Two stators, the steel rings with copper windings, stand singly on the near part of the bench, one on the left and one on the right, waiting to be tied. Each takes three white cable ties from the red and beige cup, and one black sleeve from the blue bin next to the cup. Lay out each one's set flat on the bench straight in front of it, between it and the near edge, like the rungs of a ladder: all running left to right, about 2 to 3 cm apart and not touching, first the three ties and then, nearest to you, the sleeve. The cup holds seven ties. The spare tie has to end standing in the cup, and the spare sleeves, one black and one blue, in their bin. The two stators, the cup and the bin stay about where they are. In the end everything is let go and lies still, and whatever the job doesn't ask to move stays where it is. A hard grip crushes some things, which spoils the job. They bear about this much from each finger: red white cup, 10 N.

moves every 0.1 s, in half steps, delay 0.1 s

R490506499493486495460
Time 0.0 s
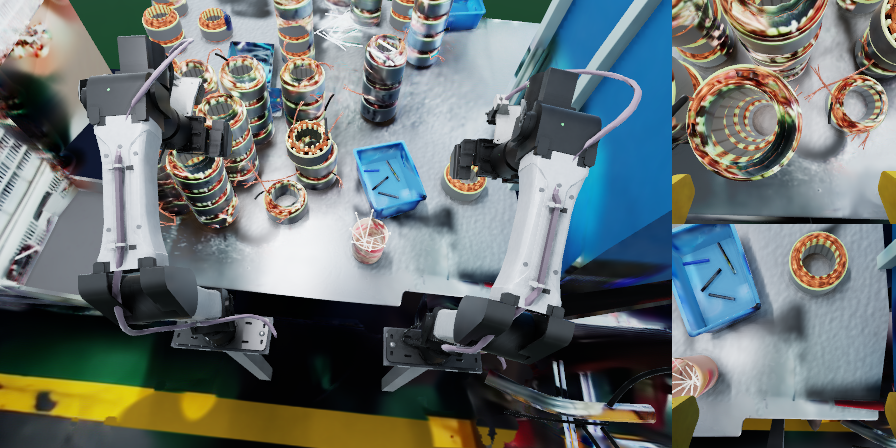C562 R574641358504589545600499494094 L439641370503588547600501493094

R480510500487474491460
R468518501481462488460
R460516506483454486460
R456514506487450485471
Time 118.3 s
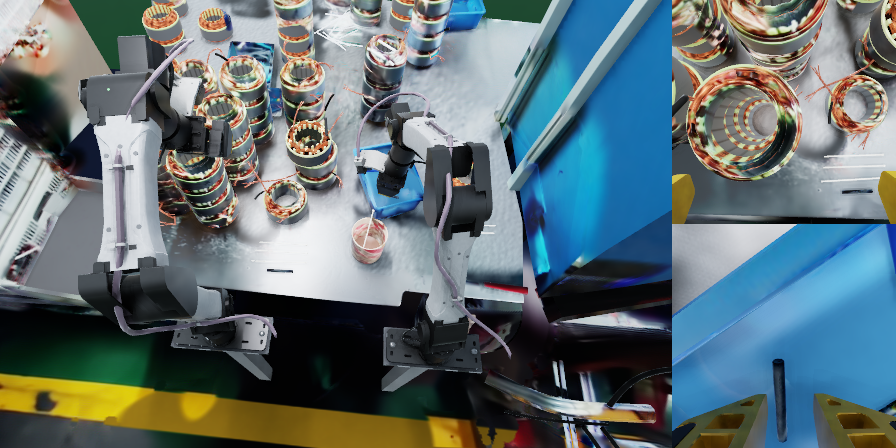C562 R537712392488599504527500596022 L439641370503588547600501493094

R505530484
R504524482
R505518484
R503518486
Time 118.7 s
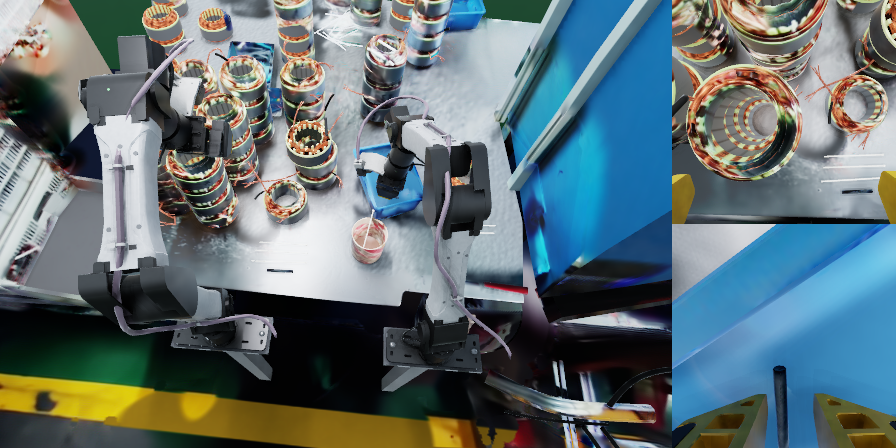C562 R537714392488599504527500596022 L439641370503588547600501493094

R503518486
R505518486
R503514486
R501508492
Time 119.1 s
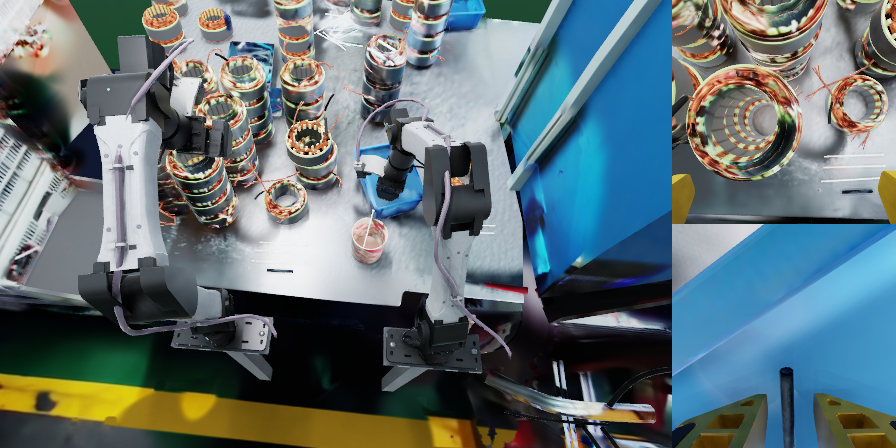C562 R537716391488599502527502596022 L439641370503588547600501493094

hold
hold
hold
R502500500500500500478
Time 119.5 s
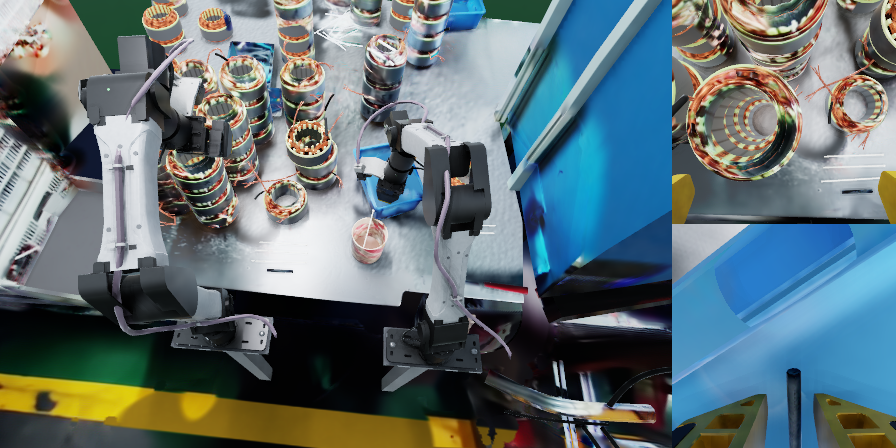C562 R537716390488599502527502596022 L439641370503588547600501493094

R502500500500500500478
R502498500500500500495
hold
hold
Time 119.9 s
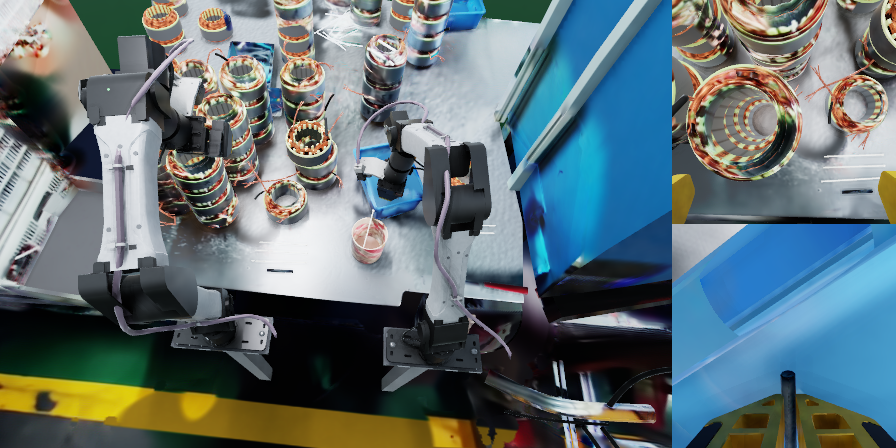C562 R537716390488599502527502596004 L439641370503588547600501493094

hold
R501486510504500502498
R500472518508500501498
R502438522510500501498
R502406526512500503498
R505374532516500503498
R507354531518500502498
R505380530520500502498
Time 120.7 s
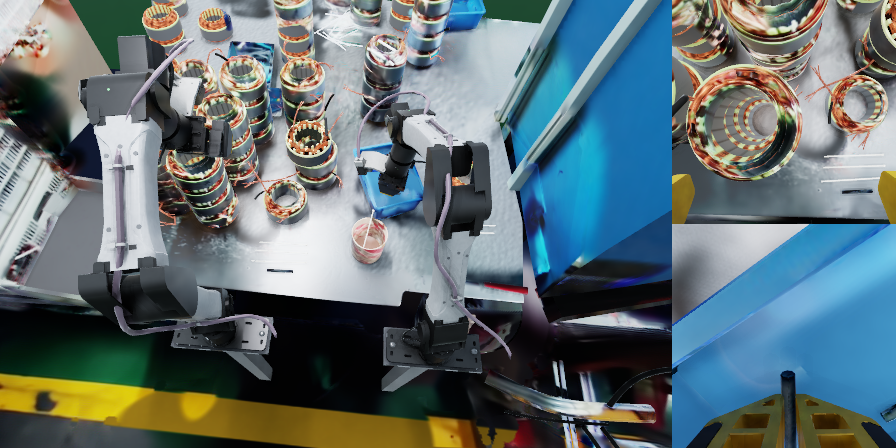C562 R537706390488599498527505596004 L439641370503588547600501493094

R503416530520498504498
R504448520514498503498
R505460514510498501498
R505460516512500501498
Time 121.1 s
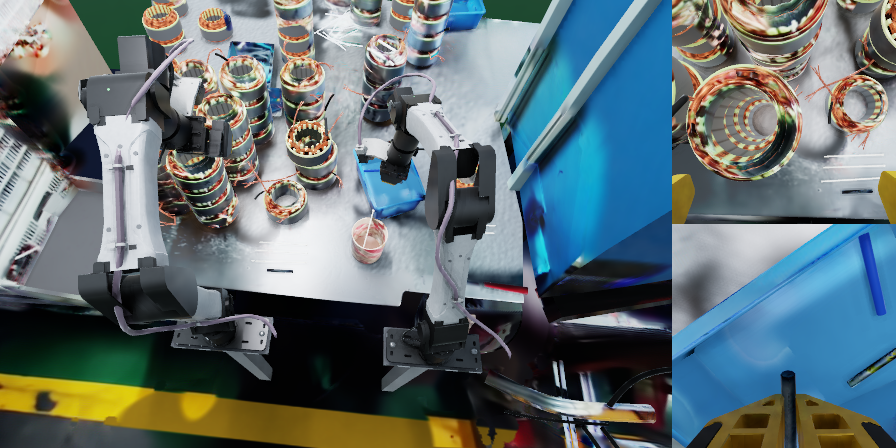C562 R537700392488599502527501596003 L439641370503588547600501493094

R503460516512500503498
R505464514510500501498
R505470510510500501498
R505480506506500501498
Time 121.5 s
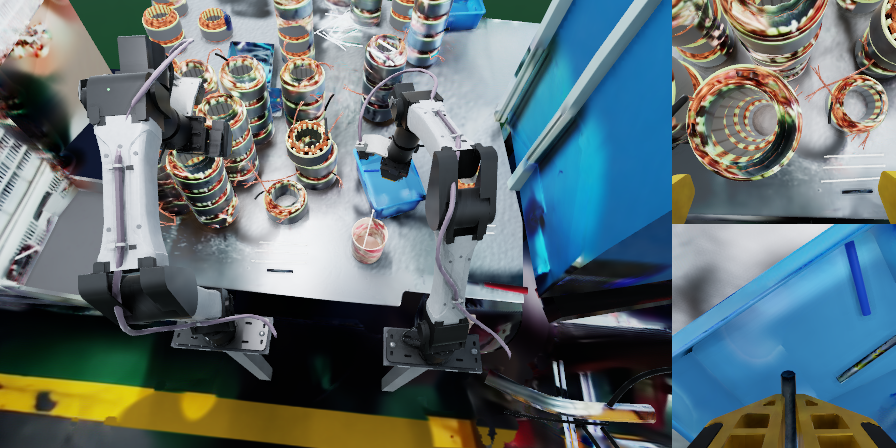C562 R537696394487599506526497596003 L439641370503588547600501493094

R504494502
R502504500
R500506500
R498506500
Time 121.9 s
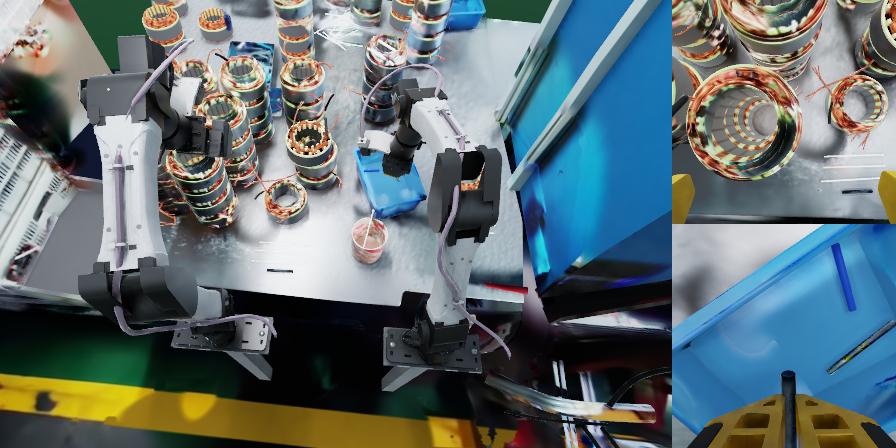C562 R538695394487599508526496596003 L439641370503588547600501493094

R498506498
R498506498
R500506498
R500506498
R500506498
R500504498
R500504498
R500504498
R500504500
R500504498
R500504498
R500504498
R517500484498498500498
R533496471498496498498
R554498453498492498498
R565490446502490498498
R552482455504488500498
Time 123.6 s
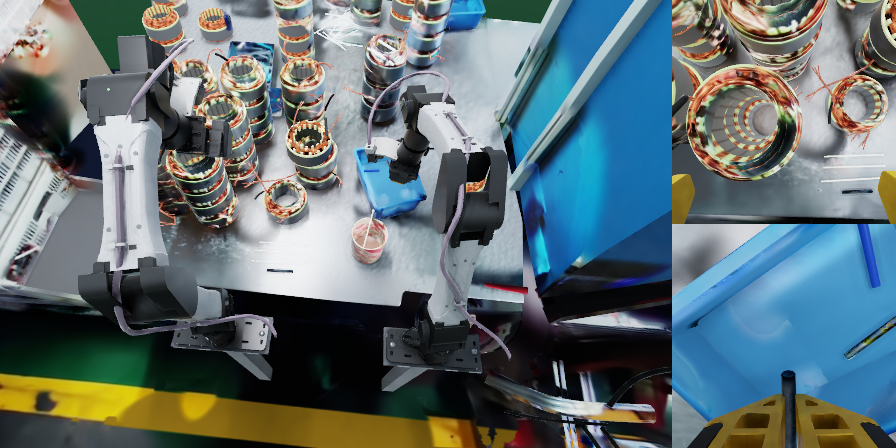C562 R545697387487599503526500597003 L439641370503588547600501493094

R550488457506486499498
R554500451504484500498
R559504446502484500498
R562508448502484500498
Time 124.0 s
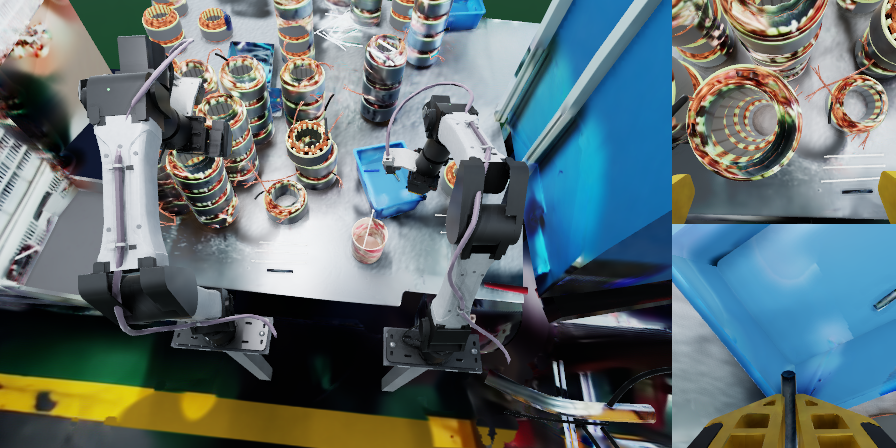C562 R555697380487599502522501598003 L439641370503588547600501493094

R560512448504484500498
R561516444502482500498
R541508462502486500498
R541512464504484498498
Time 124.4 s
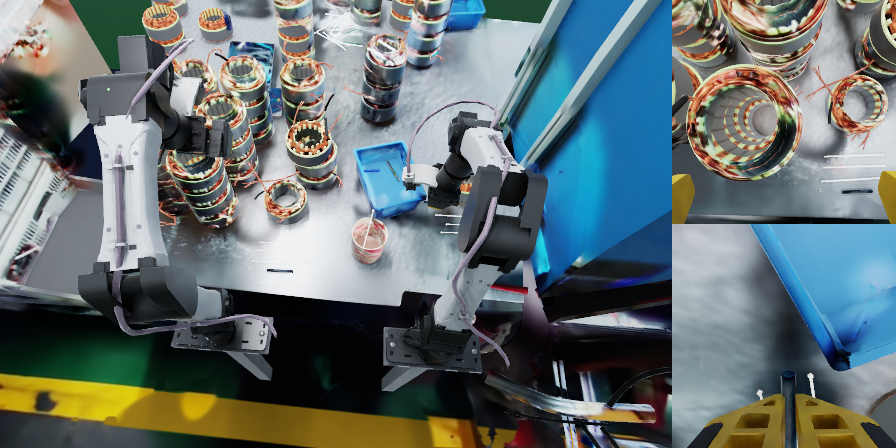C562 R565700372486599500517502598003 L439641370503588547600501493094

R545520460504484498498
R557526447500484498498
R560532448500484498498
R558534451502482498498
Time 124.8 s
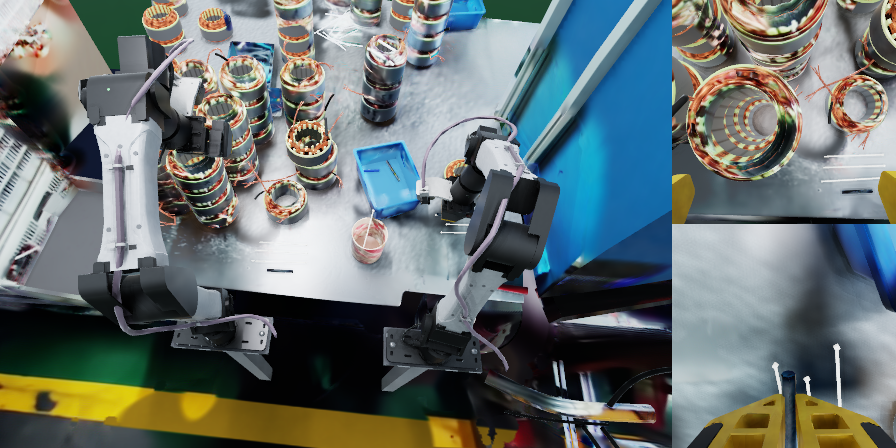C562 R573704365485599500513502599003 L439641370503588547600501493094

R548532455502482498498
R541530462500484498498
R531528469502484496498
R526528474500488496498
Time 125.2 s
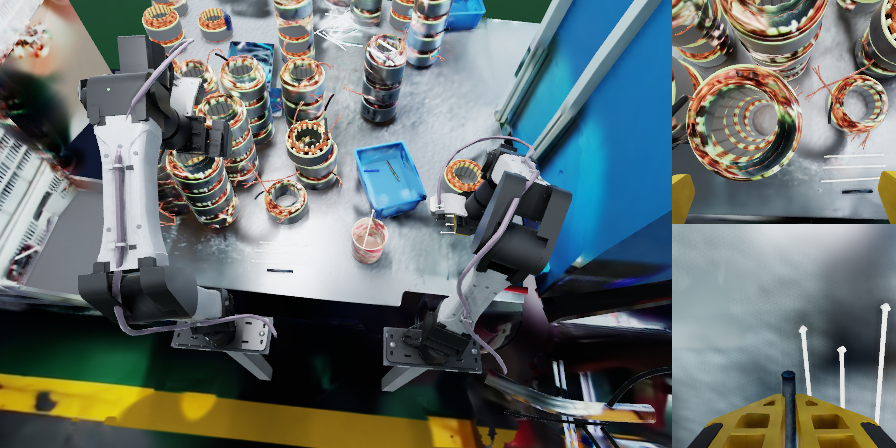C562 R581709360485599500508501600003 L439641370503588547600501493094

R520528472498490496498
R514520479498492496498
R508524481496494498498
R505526486496496496498
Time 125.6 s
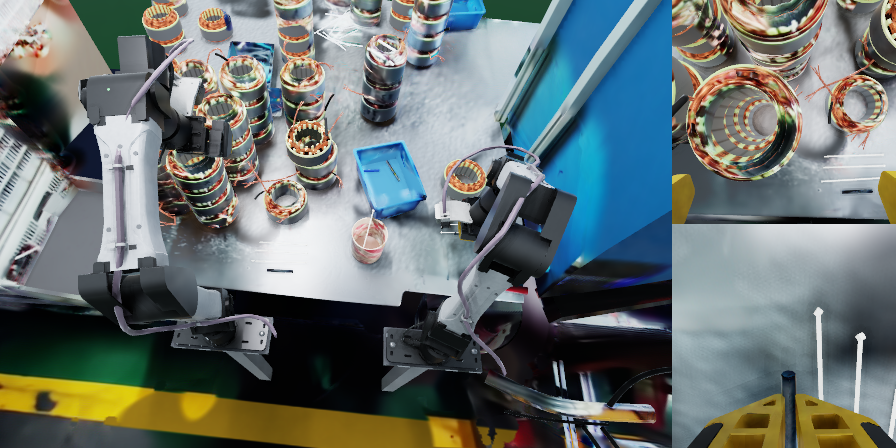C562 R583712359485599501504500600003 L439641370503588547600501493094

R503530486494496499498
R500532482492498499498
R500534482492498499498
R500532482494498499498
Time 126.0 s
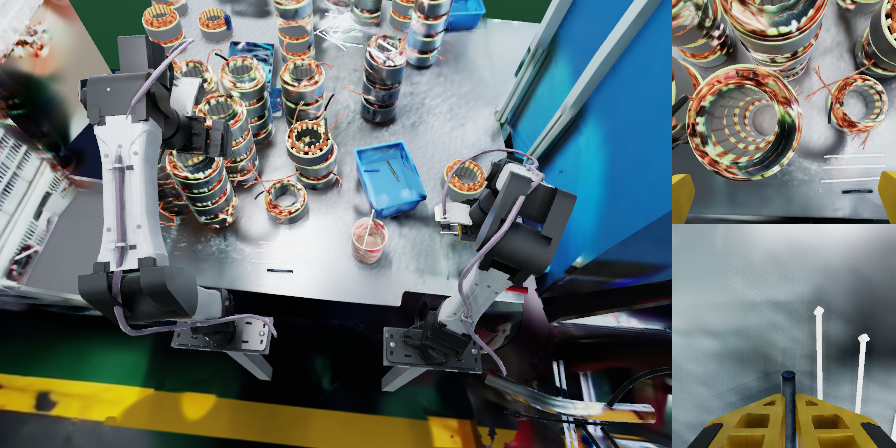C562 R583714359485599501504499600003 L439641370503588547600501493094

R500526482494498499498
R500522482492498499498
R501518484492500499498
R501516484494500499498
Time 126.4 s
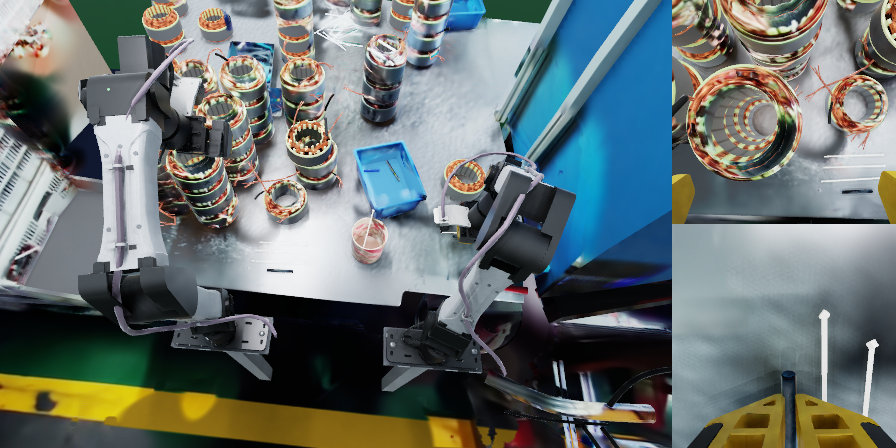C562 R583716358485599501503499600003 L439641370503588547600501493094

R501514486494500499498
R501514486494500497498
R503512488494500497498
R503510490
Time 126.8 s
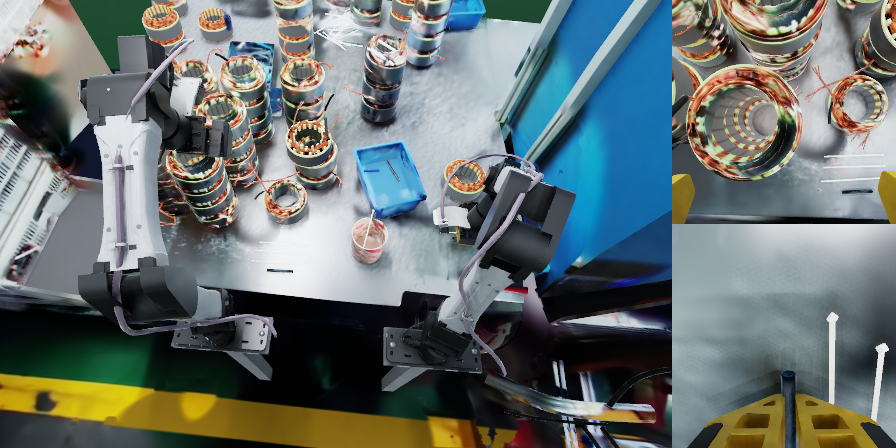C562 R583717357485599499503501600003 L439641370503588547600501493094

R501506494
hold
hold
hold
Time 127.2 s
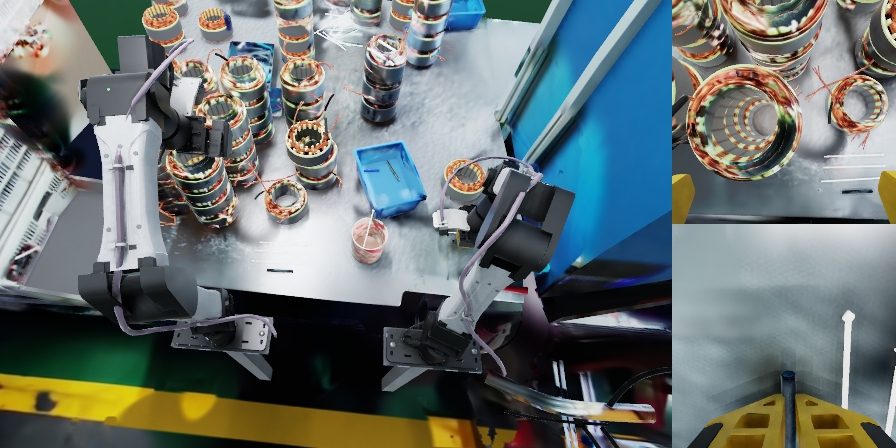C562 R583717356486599498503502600003 L439641370503588547600501493094

hold
R500500502500500502518
R498500500500500502518
R498500502502500502512
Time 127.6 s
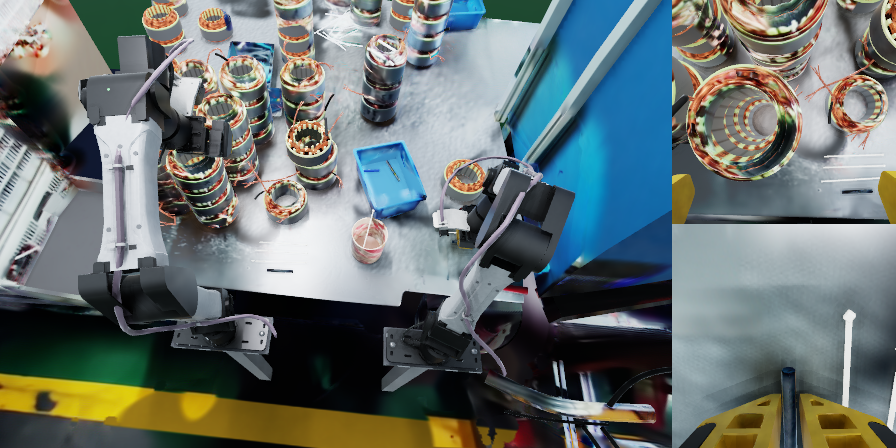C562 R583718356486599498503503600019 L439641370503588547600501493094

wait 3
R500490504504500500500
R503482506506500497500
R505468512512500495500
R508456517517500492500
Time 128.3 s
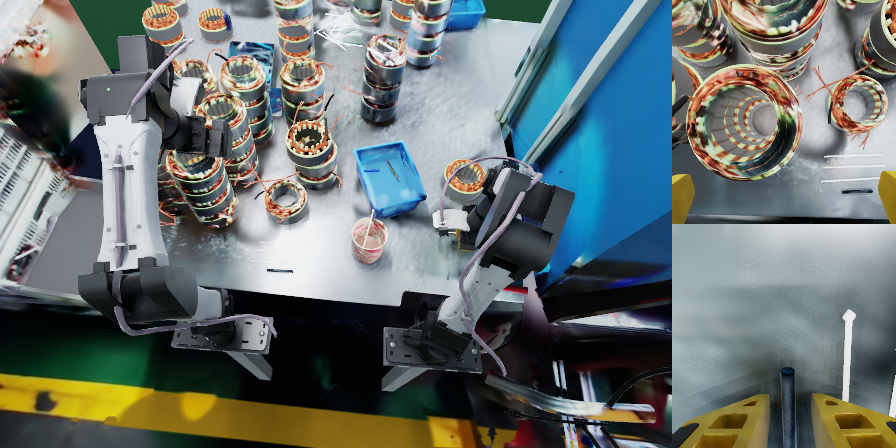C562 R584718357487599498503502600020 L439641370503588547600501493094

R501430514514500495500
R490412505508500499500
R484394503504500502540
R483378514510500501540
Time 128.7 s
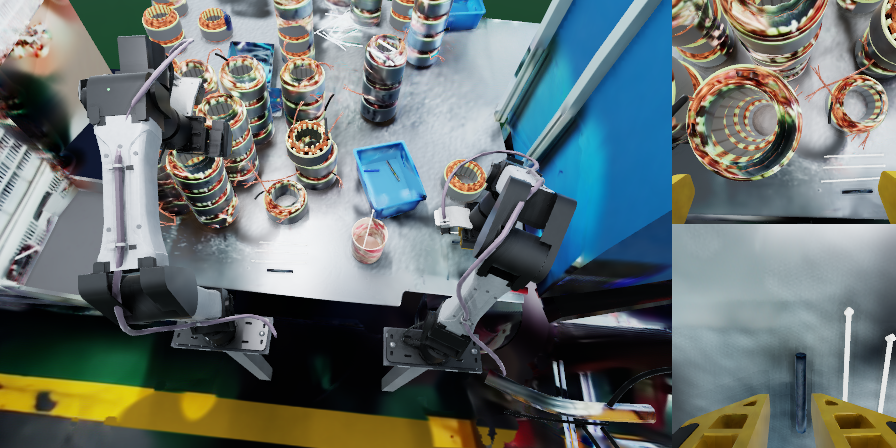C562 R582708354486599497503504600041 L439641370503588547600501493094

R477372514510500501519
R471376511510500503500
R471390513510500503535
R473404511510500503534
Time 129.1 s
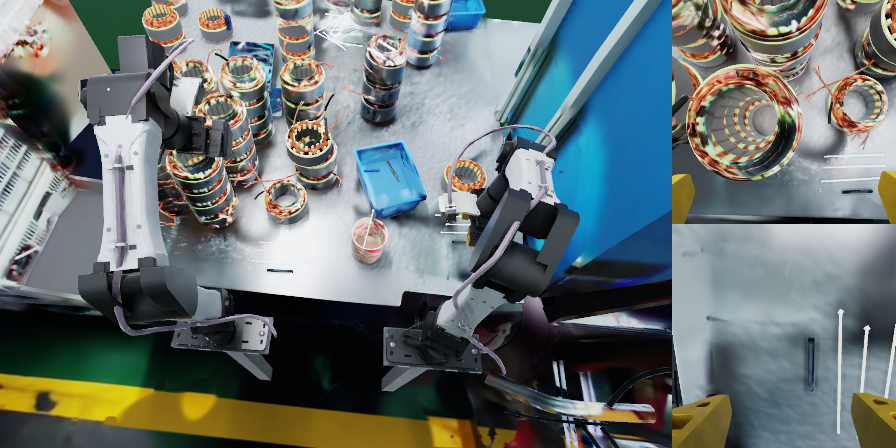C562 R579691352483598495503506600078 L439641370503588547600501493094

R479434514510500501516
R487456515512500499500
R491470515510500499500
R491472513510498499500
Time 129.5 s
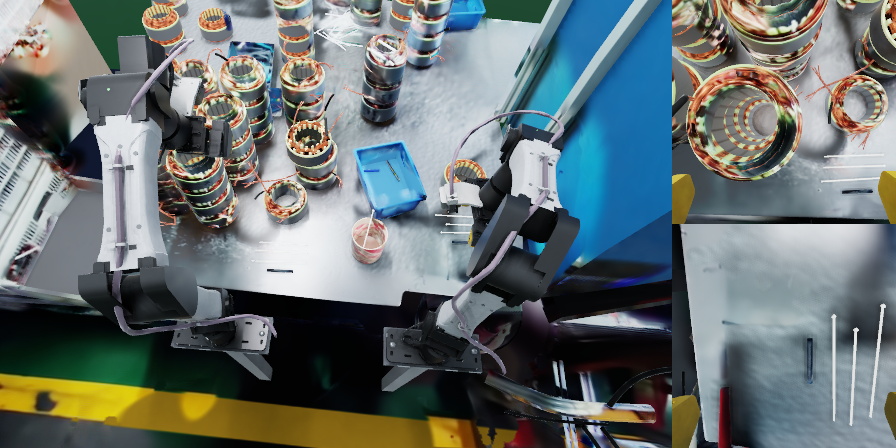C562 R578686352482598495504506600094 L439641370503588547600501493094

R491472513510498497500
R491472513510498497500
R493476511508500499500
R497486506
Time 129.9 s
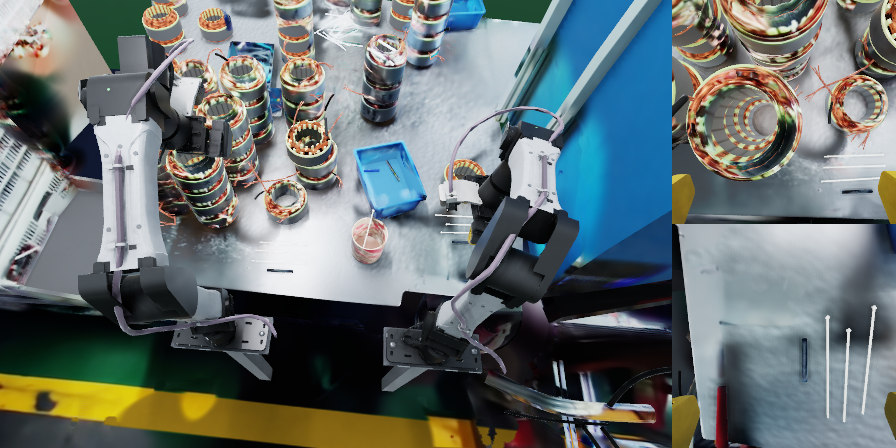C562 R577683353483599498503502600094 L439641370503588547600501493094

R498496504
hold
hold
hold
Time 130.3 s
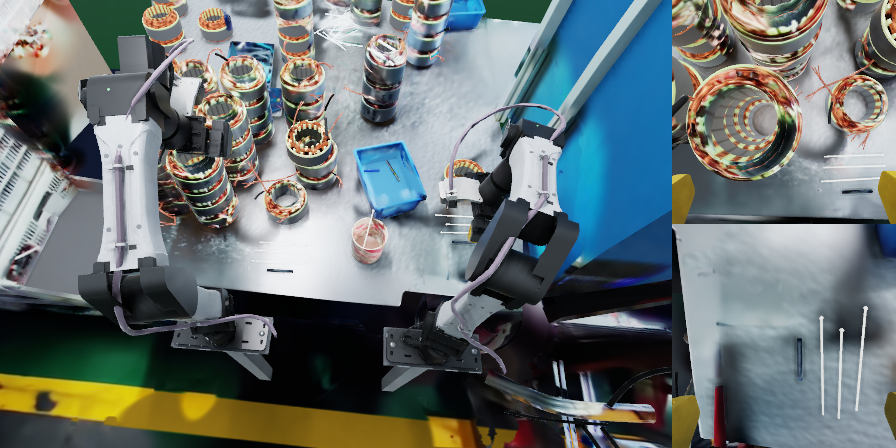C562 R576683354483598499504502600094 L439641370503588547600501493094

hold
hold
hold
hold
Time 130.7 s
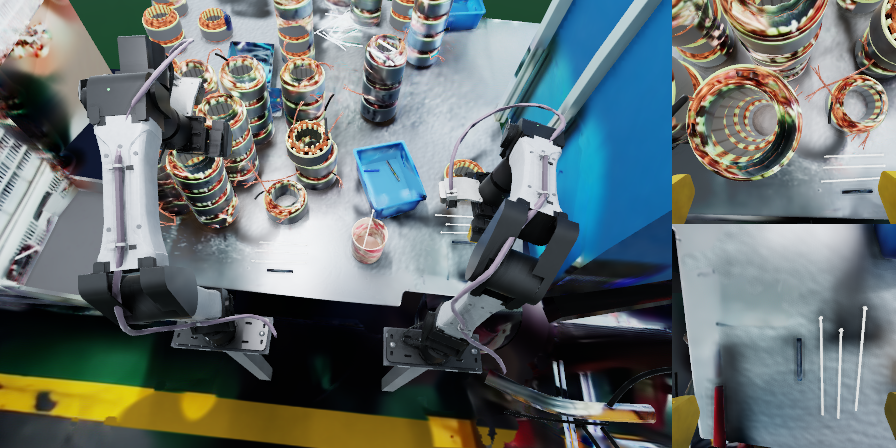C562 R577683354483598499504501600094 L439641370503588547600501493094

hold
hold
hold
hold
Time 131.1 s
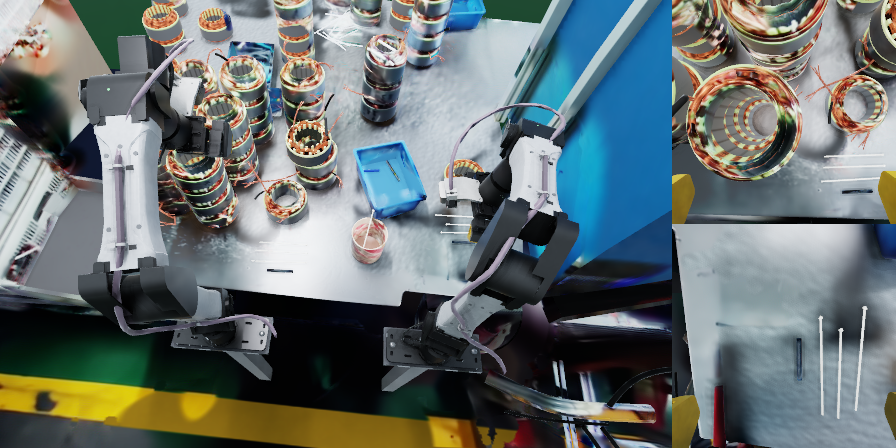C562 R577683354483598499504501600094 L439641370503588547600501493094

hold
hold
hold
hold
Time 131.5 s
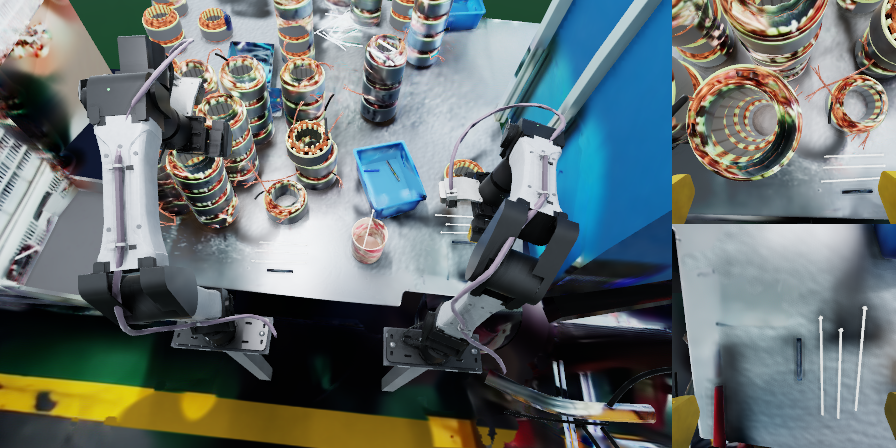C562 R577683354483598499504501600094 L439641370503588547600501493094

done
